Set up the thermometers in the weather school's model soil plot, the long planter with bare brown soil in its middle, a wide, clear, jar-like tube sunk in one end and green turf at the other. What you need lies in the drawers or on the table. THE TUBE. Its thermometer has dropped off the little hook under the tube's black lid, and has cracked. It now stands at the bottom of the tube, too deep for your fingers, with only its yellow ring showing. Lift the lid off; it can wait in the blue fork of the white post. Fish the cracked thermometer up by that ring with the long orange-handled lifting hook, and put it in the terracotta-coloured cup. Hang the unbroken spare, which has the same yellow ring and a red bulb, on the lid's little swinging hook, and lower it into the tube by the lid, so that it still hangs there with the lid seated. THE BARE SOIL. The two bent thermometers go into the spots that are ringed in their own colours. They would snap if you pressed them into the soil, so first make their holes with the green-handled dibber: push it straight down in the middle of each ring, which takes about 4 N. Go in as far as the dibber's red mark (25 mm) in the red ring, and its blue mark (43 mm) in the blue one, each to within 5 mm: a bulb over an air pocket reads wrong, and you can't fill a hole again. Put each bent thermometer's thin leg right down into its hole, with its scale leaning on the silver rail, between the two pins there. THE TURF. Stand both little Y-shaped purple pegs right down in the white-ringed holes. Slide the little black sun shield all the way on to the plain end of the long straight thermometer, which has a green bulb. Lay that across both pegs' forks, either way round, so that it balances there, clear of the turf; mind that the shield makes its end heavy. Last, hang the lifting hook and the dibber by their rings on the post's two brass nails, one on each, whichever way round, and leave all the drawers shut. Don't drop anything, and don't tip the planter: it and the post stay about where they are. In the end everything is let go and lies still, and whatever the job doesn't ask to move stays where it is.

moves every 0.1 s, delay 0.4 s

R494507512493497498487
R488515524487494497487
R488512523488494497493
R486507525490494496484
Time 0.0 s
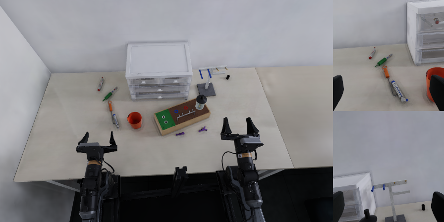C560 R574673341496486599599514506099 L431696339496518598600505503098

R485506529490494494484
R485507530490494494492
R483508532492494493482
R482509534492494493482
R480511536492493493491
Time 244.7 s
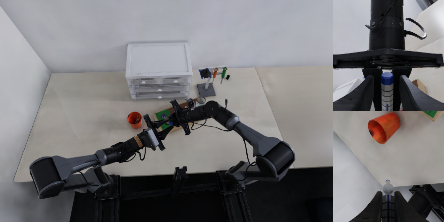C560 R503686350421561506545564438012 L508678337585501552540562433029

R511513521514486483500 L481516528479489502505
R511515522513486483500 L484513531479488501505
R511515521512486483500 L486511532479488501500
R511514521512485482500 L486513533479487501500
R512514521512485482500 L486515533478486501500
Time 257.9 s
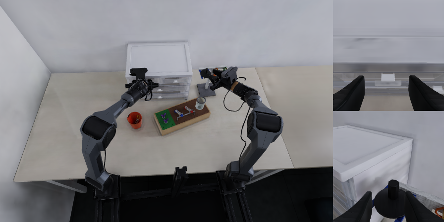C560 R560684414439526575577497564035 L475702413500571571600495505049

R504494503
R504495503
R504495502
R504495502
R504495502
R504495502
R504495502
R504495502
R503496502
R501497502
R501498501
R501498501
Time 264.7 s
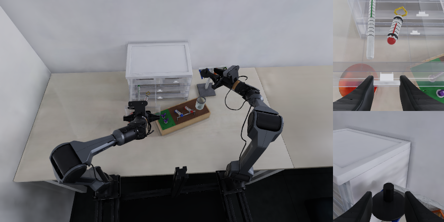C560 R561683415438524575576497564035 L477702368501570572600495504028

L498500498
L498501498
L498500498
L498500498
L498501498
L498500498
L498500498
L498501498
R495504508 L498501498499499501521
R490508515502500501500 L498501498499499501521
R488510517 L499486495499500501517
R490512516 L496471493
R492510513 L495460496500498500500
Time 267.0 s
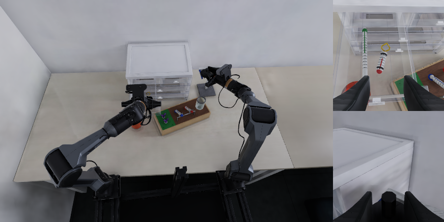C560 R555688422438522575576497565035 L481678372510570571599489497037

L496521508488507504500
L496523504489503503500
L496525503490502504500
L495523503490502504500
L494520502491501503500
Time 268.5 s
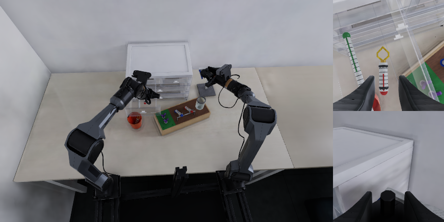C560 R555688423438523575576497564035 L481691386516587546597496474026

L495506496495498501500
L494506496495498501500
L494507496495498501500
L494507496496498501500
L494507496496498501500
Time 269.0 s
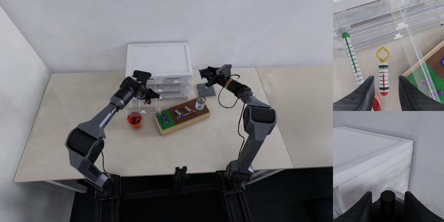C560 R555688423438523575576497564035 L481691386516587546596496474026

L494507496495498501500
L494507496495498501500
L494507496496498501500
L496505497496499501500
L497504498497499501500
L497504498
L496505497497499501500
L496505497497498500500
L496505497497498500500
L496505497497498500500
L496505497497499501500
L495505497497499501500
L495505497497499501500
L495505497497498500500
L495505497497498500500
L494507496496498501500
L493508495495498501500
L494508495495498501500
L494508494495498501500
L494508495495498501500
L494508495495498501500
L494508495495498501500
L494508495495498501500
L494508495495498501500
L494508495495498501500
L494507495496499501500
L496505496497499501500
L498504498
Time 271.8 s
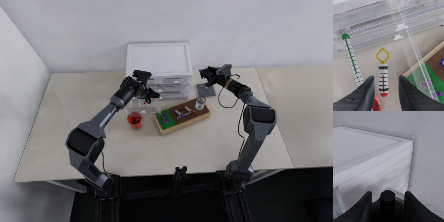C560 R555688423438523575576497564035 L481691387517587546596495474026

L499502499
L499502499
L499501499
hold
hold
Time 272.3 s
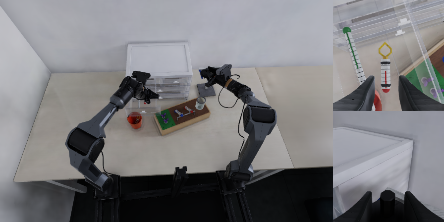C560 R555688423438523575576497564035 L480693386515589543597495475026

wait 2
L500510502
L501517504499499500500
L501517505
L502516506
L502513507
L502511507
L502510506
L502508506
L502508506
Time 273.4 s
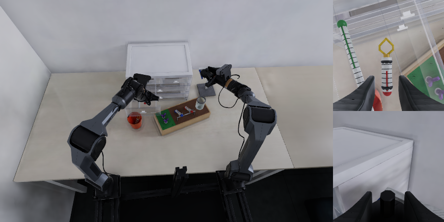C560 R555688423438523575576497564035 L480699386514590541597496476026

L502506505
L502506505
L501506504
L501504504
L501502503
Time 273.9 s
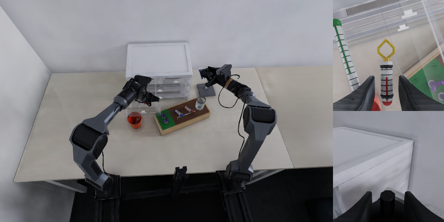C560 R555688423438523575576497564035 L480703387515590541597495476026

L501500503
L501500503
L501500503
L501500503
L501499503
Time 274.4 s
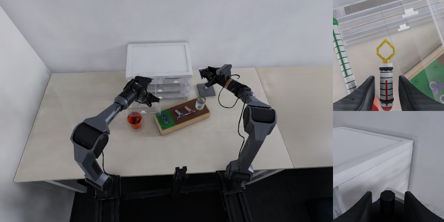C560 R555688423438523575576497564035 L480705388515590541597495476026

L501499503
L500500502
hold
hold
hold
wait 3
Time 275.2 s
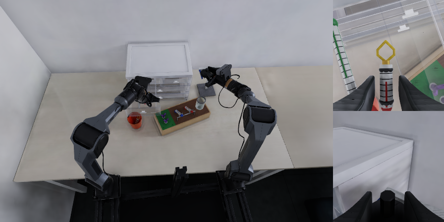C560 R555688423438523575576497564035 L480705388515590541597495476026

hold
hold
R500500500500500500495 L500499500500499501495
R500500500500500500495 L500499500500499501495
R500500500500500500490 L500499500499500500490
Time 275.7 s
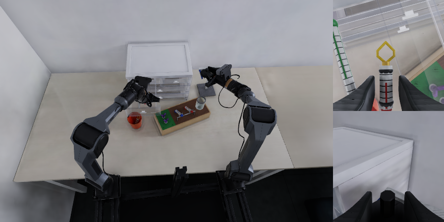C560 R555688423438523575576497564035 L481705389515590542597494476026

R500500500500500500490 L501499500499500500490
R500500500500500500490 L502499499499501500491
R500500500500500500490 L501499499499501500493
R500500500500500500490 L501500499499501501495
R500500500500500500492 L501499499499501500495
R500500500500500500493 L501499499499501500505
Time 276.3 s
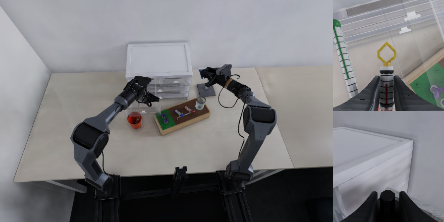C560 R555688423438523575576497564022 L480705389514590542597495478014

R500500500500500500495
R500500500500500500505
hold
R500488500 L501487499
R500476500 L500474499
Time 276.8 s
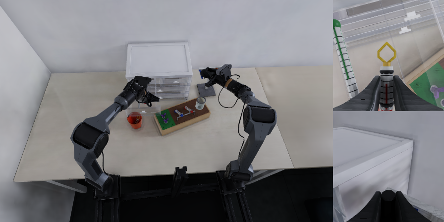C560 R555688423438523575576497564015 L480705389515590542597495477014

R499466499 L501463499504501498500
R498458497501502499500 L503458498507502496500
R492454491501507496500 L506457498513504492500
R485453485500511494500 L508459499518505489500
R477451479501515493500 L510461499521506487500
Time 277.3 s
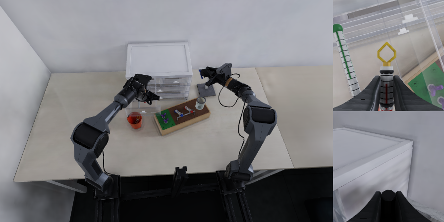C560 R555686423438523575577498564015 L481701389515590541597495477014

R473452474501518493500 L512463500522506487500
R473454472502519495500 L513464500523506487500
R475454471503520498500 L513463500523506487500
R479458473503518501500 L513466500522506488500
R483462476502517503500 L513468500520505489500
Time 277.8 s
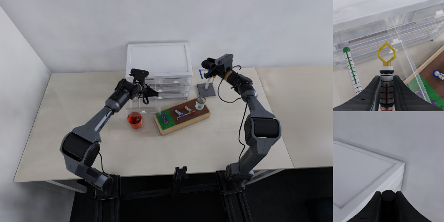C560 R551666419451525583584490553015 L482685388526578557595489470014

R486467480502514503500 L513473499517505491500
R486464480503513505500 L516475497517505491500
R485461478503512507500 L518475496517505491500
R486462479503512507500 L518477496516505491500
R482471475501511507500 L521477496517506491500
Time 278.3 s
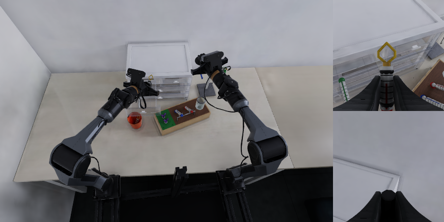C560 R539650409473524593594486531015 L486673389540555573591486461014

R478480471498511508500 L524477495519506490500
R480486474498509507500 L522480494517506491500
R489490483499506504500 L528482493518506491500
R497495493500503502500 L536485493519507490500
R500498498 L543489492521508489500
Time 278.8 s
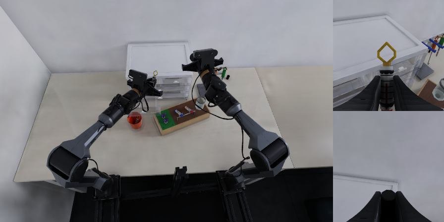C560 R531638401487522597599493515015 L492666388549535580587486452014

L546492492521507489500
R499499499 L535494493516505491500
R499498499 L533494492515504491500
R499498499 L530494492515503491500
R498499499 L530495492514503492500
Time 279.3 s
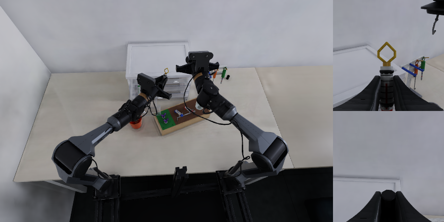C560 R527635395492523597600497509015 L505661387560508580580490441014

R498499499 L526493495512503493500
R498499499 L521490498510502493500
R499498499 L517489499508501494500
R499498499 L513490498507501495500
L509492499504501497500
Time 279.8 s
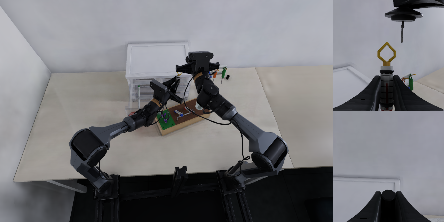C560 R527635395492523597600498509015 L518662385564487576576495436014

L508492501503501497500
L508492502502501498500
L508493503
L508494503
L507496502
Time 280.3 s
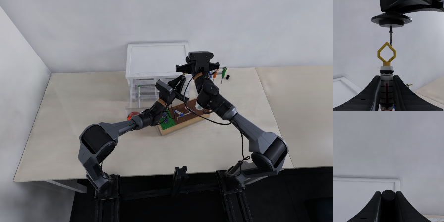C560 R527635395492523597600498509015 L524661386564479574576497435014

L505498500
L503498498
L502498498
L502498498
L502498498
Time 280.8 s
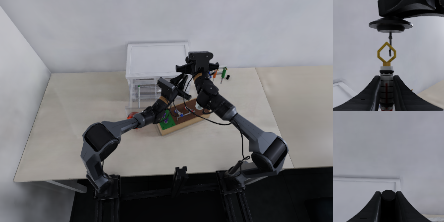C560 R527635395492523597600498509015 L526659389563477574575497434014

L502498498
L502498498
L502498498
L502499498
L502499498
L502499498
L502499498
L502499498
L501500498
L501500498
L501500498
L501500498
L501500498
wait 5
L500498500500502501500
L501496500500504502500
L500495501499505503500
L499493503499505503500
L499493505499503501500
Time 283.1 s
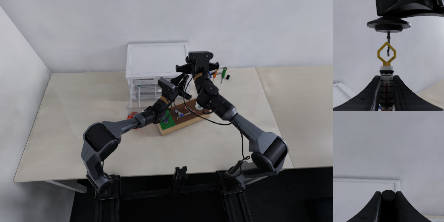C560 R527635395492523597600498509015 L527659388564477573575497434014

L501493507
L502495508
L503498509
L503503510
L502506509
